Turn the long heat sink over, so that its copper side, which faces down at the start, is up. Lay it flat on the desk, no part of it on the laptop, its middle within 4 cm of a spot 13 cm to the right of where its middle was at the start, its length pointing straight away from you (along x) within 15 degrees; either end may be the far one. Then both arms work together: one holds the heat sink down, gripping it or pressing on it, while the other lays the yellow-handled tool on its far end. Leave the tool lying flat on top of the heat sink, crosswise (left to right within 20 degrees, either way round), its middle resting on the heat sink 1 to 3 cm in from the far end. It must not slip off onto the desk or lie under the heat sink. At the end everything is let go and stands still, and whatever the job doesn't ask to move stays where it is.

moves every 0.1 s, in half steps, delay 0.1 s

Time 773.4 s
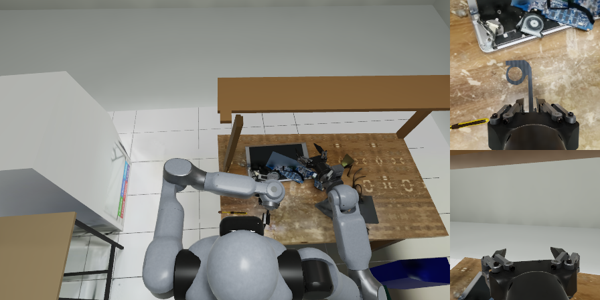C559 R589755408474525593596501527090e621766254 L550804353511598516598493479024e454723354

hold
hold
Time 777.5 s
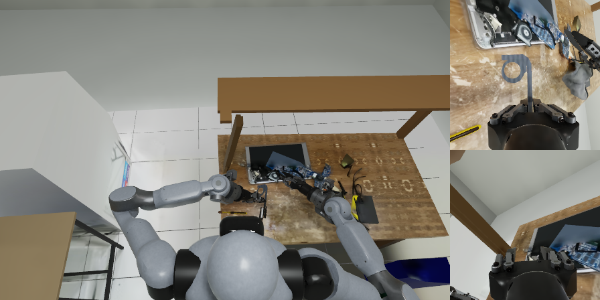C559 R561781384437534569570563534051e637742247 L546796355573568504568428488010e404739330

R476522467487492515500 L486486509495496479490
R465516458481490524500 L491474510495498466490
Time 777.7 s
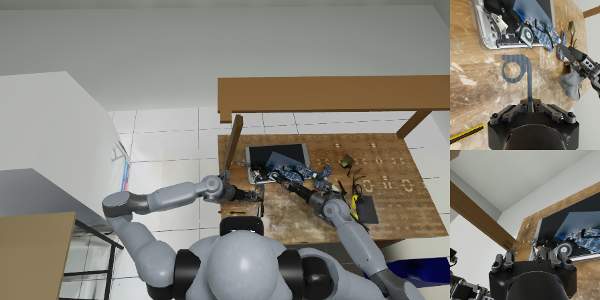C559 R559783381433534566566568532051e638740248 L544795356578562503562422491010e400740325

R459522447476488530500e512478511 L477482517492496464490
R461518448476488530500e518468519 L477482514492496464490
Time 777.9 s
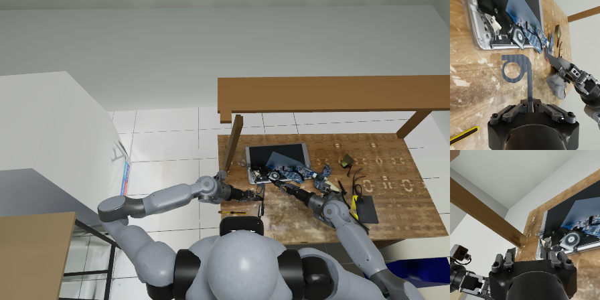C559 R554784376427531560557577529051e638739248 L543792356586551502551414492010e396741320

R465518447477488528500 L479478514492496464490
R465512447477488528500 L479482514491496462490
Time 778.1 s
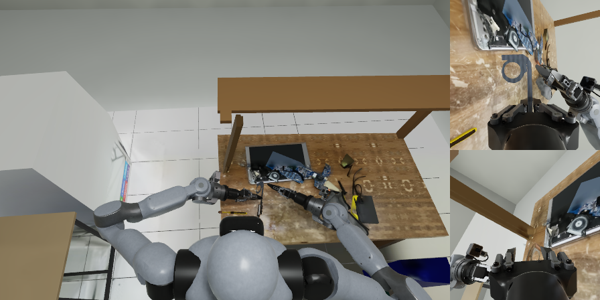C559 R550786370421528555547584525051e640736250 L541790357592539502539408495010e393742316

R469504451477488528500e514476523 L481482515491496462490
R471500452479488529500e519468530 L478484515492496464490
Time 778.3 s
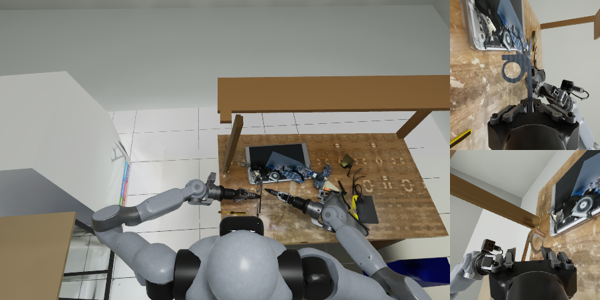C559 R546786365416524549537591520051e641736251 L540787358597525501525403498010e392744312

R476502452479486527500 L480482517492496464490
R479500454479488527500 L481484515493496466490e507512498
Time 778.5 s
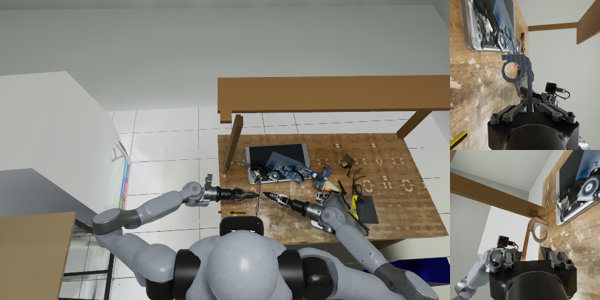C559 R543786360412518543527595514051e642733253 L538785359599512502512401501010e392747310

R490496475488494516500e510482522 L489492512496498480490e505498510
R492496479489494515500e513474528 L493500507498500490490
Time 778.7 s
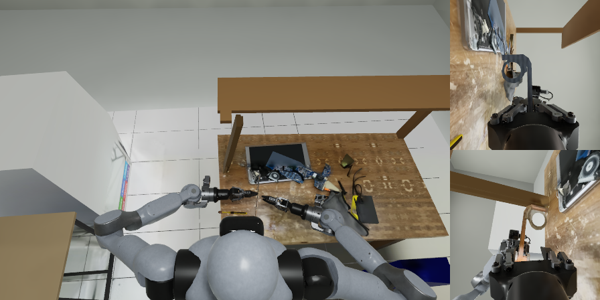C559 R541786356409513539518598509051e642733255 L536783360600501502501400504010e393748310

R492494476488492513500 L496492507500500492490
R492498476488494513500 L496494504498498493490
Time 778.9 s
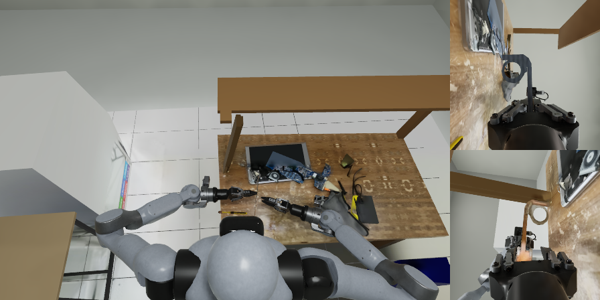C559 R540785353407510536513599505051e644731257 L536783361600497502497400504010e393748310

R495496485493496510500 L497496503498498493490e501488514
R497496489495498509500e508484524 Le501482520
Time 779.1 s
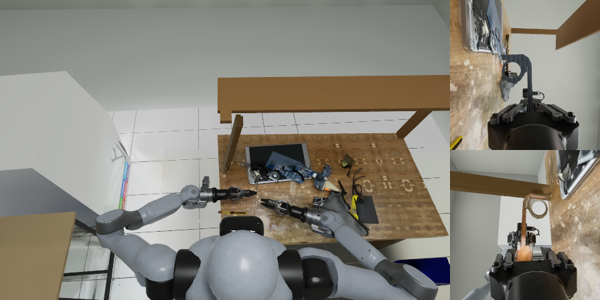C559 R539785351406508534509600502051e644731258 L535782361600495503494400505010e393748311

R497494489492496509500e511476529
R496498486493494507500 L501496501
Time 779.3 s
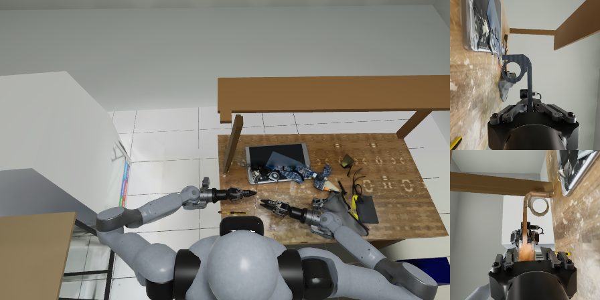C559 R539784350406505533505600500051e644730259 L535783360600494503494400506010e394746312

R497496489495496509500 L502496504
R498496490496498507500e504492514 L502496504e499482516
